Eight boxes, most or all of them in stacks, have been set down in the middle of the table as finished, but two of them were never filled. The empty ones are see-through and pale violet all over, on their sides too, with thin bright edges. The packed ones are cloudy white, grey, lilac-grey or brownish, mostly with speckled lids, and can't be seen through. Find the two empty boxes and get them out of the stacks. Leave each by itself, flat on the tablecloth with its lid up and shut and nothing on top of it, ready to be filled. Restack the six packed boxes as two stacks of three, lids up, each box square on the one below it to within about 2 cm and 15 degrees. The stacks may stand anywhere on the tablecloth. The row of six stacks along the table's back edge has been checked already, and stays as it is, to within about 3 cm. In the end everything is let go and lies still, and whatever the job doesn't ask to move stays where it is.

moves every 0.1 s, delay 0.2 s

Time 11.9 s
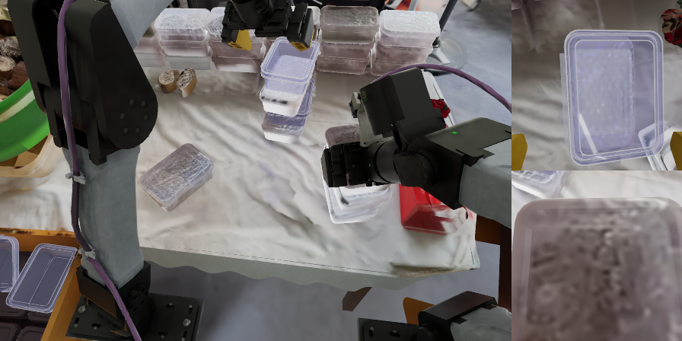C555 R537614332492580560599500514083 L503588380531591530592481465093

hold
hold
hold
hold
R500499500500500500514 L504503499500503499500
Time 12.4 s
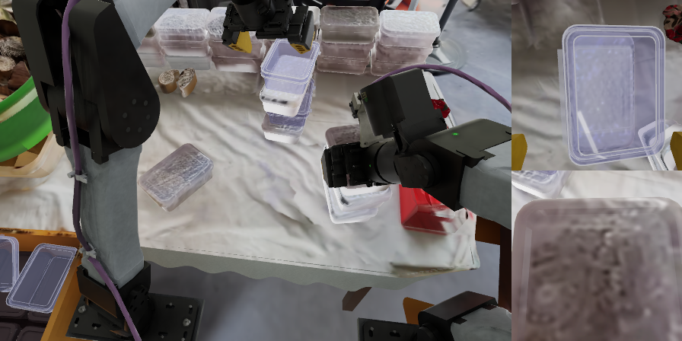C555 R537614332492580560599500514083 L503589379530591528592481465093

R500499500500500500511 L507506498500506498500
R500499500500500500510 L508510498500507498500
L508514500500507499500
R500493494 L508518502500506499500
R501486489 L509519505501505499500
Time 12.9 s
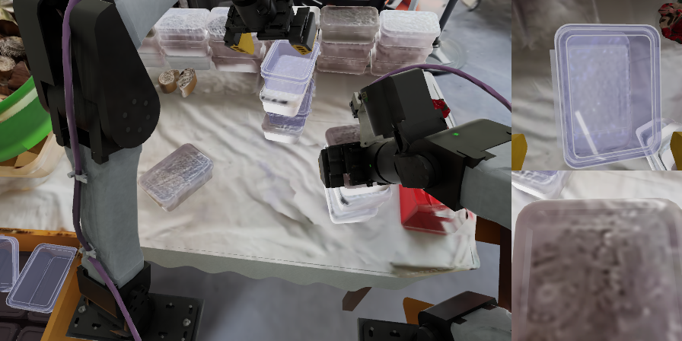C555 R537614332492580560599500514092 L504590379532591526590479463093

R502475481 L511518504501504500500
R503466477 L513515502501503500500
R502466478 L512511501
R505466477498503500500 L510509500
R510468475495505499500 L508509501
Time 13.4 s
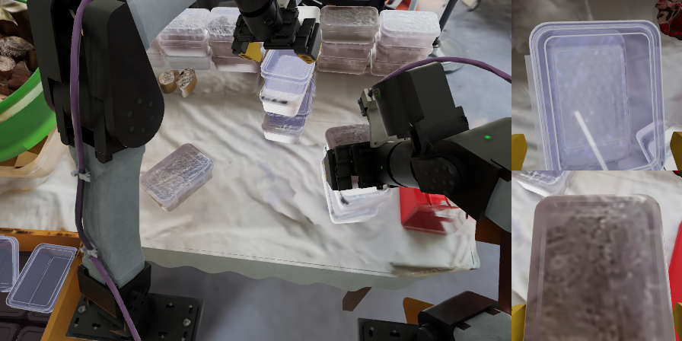C555 R538605326490578562599500515092 L508594379534591526589478459093

R511470477494506499500 L507510500
R516473485495506499500 L505511501
R520481493494505499500 L504511502
R521486498495505499500 L502512502
R514490500496502499500 L501511502
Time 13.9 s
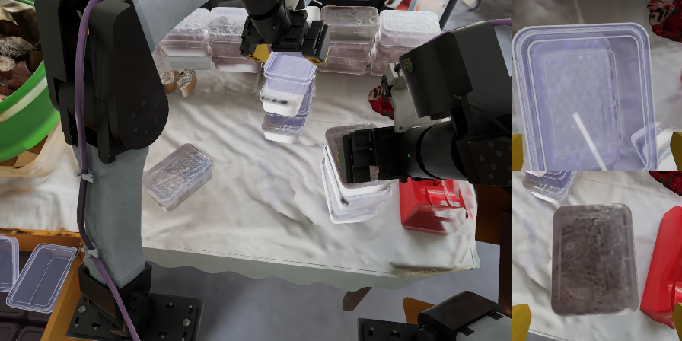C555 R542593320493580560600502509092 L511595379535590526588478458093

R507492501497498499500 L501513503500499503500
R506493503498497500500 L501515504501499504500
R507491504 L501516505501498505500
R503491503 L500513504501498504500
R498493502500497500500 L497513505503497507500
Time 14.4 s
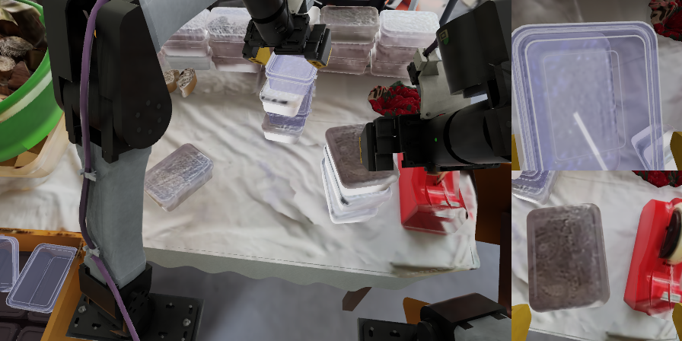C555 R549591321497582558600501504092 L512597379533591525589479459093

R496495502 L496513507504495510500
R497495502 L495513507505494512500
R497495502 L495514507505494513500
R497494502 L494510508506493514500
R498495502 L493506508505494511500
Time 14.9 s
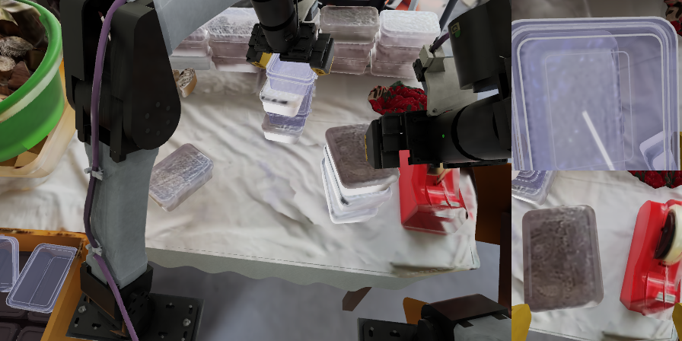C555 R549590321496582557600501505092 L512602380523593529592490461093

R499498501 L493502506504495507500
L492501504503497505500
L493500504502497503500
L493500503502498503500
L494500503501498503500
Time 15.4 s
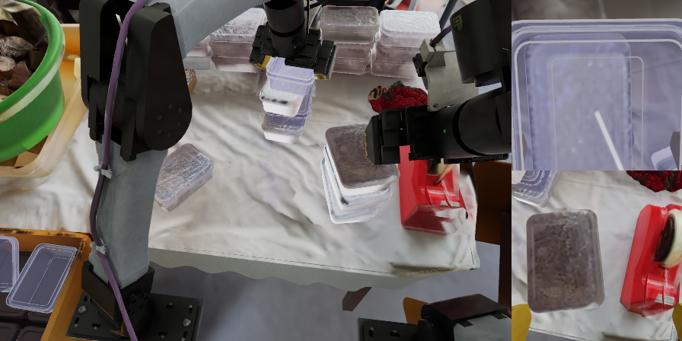C555 R549589322496582557600501506092 L512603381517593532593496464093

L495500502
L496500501
L498501501
hold
hold
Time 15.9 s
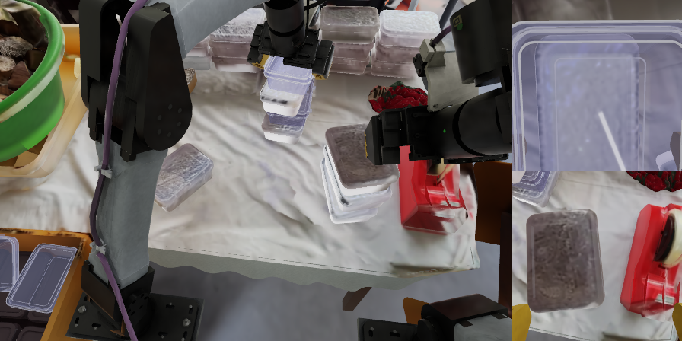C555 R549589322496582557600501506092 L511602381514593534594499465093

hold
hold
hold
hold
hold
hold
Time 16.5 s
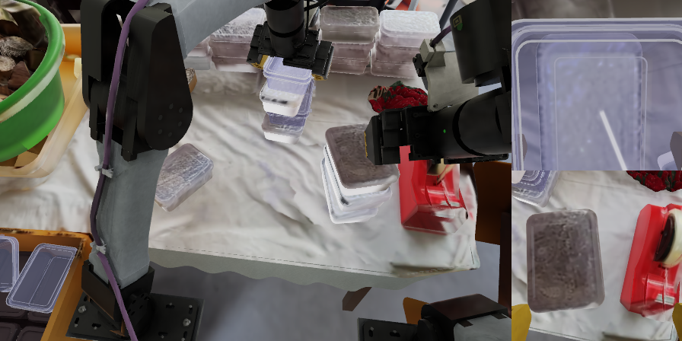C555 R549589322496582557600501506092 L511603381513593534594499466092

L500499500500501499491
L500499500500501499491
L501499500500501499494
L502499499500501499494
L502499499500501499494
L501499500500501499505
hold
L501490499
L502480499
L495462500
L488452500
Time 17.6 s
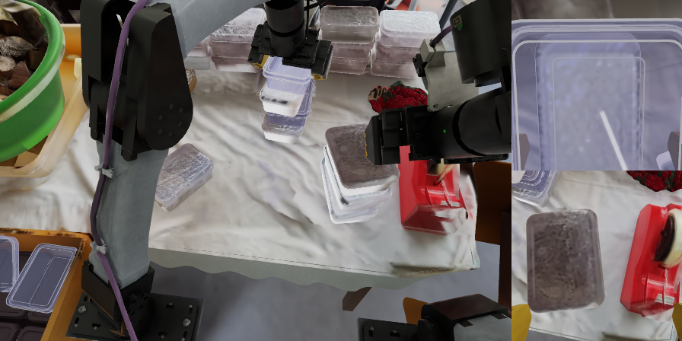C555 R549589322496582557600501506092 L512599382515593534594498465090

L471472497498499502500
L456497495496499504500
L446518493494498506500
L450515498498499503500
L458503504504500498500
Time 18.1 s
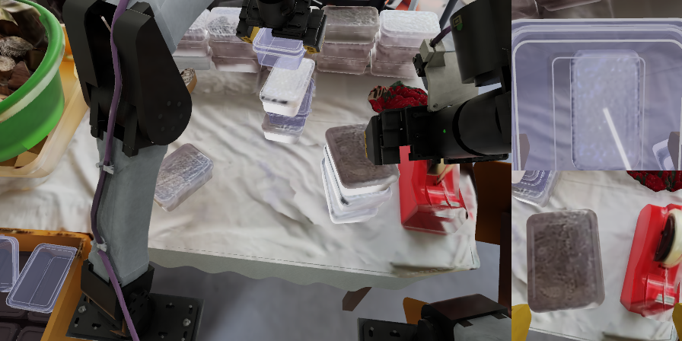C555 R549589322496582557600501506092 L501594382512595530594499467090

L463498507507501496500
L476492507508501496500
L477498507507501497500
L476505507507501498500
L469512504505501498500
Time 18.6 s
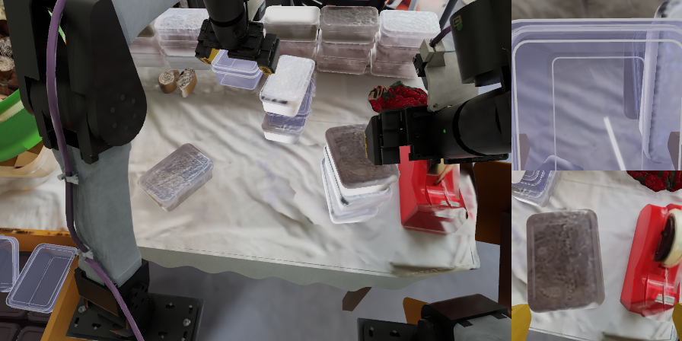C555 R549589322496582557600501506092 L485601383511595530595499470090

L476504505505501498500
L478506507506500498500
L482510507507501498500
L478520504506501498500
L484512505506501498500
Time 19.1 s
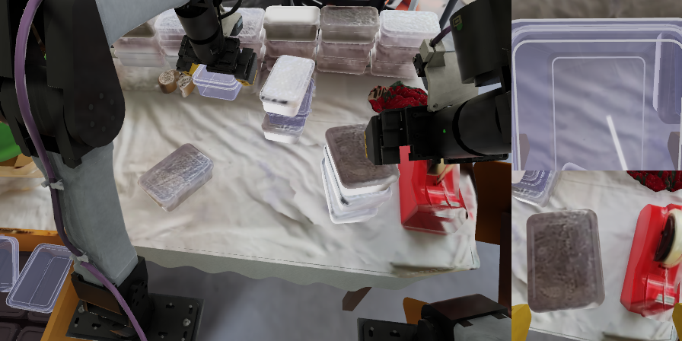C555 R549589322496582557600501506092 L474611383510595530596498471090

L486513508507500499500
L490515509508501498500
L490523506507500498500
L490525505505500499500
L492521508506500499500
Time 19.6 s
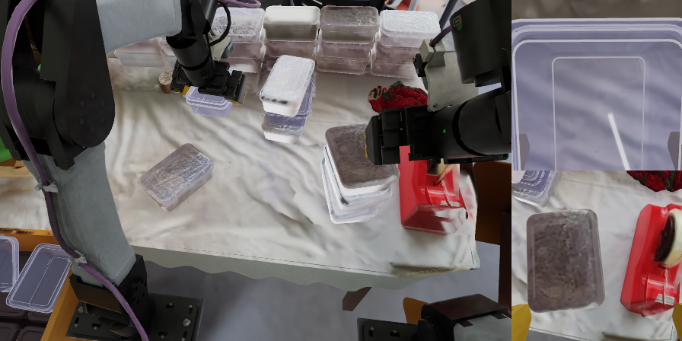C555 R549589322496582557600501506092 L469622382510595530596498472090

L496518510506501499500
L498516508505501499500
L498517506503500499500
L498517504
L498517502
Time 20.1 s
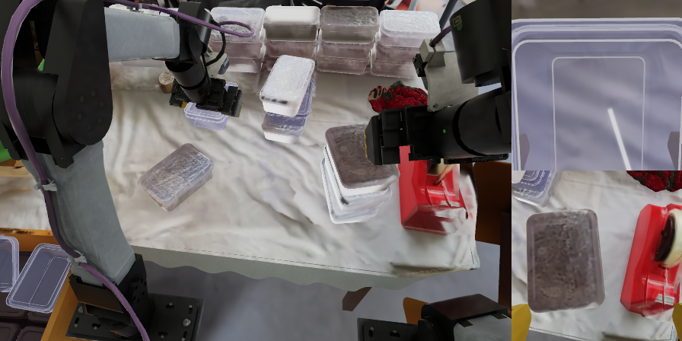C555 R549589322496582557600501506092 L467629383511593534596499472090

L498516501
L498514501
L498511501
L498511501
L497512500
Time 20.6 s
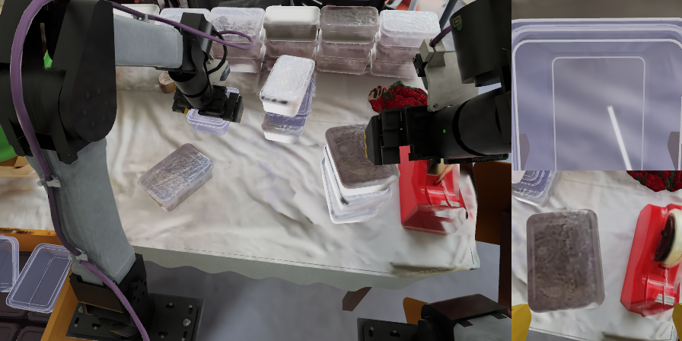C555 R549589322496582557600501506092 L467633384511593535596499472090

L497514499
L497512498
L497509499
L498506499
L498505499
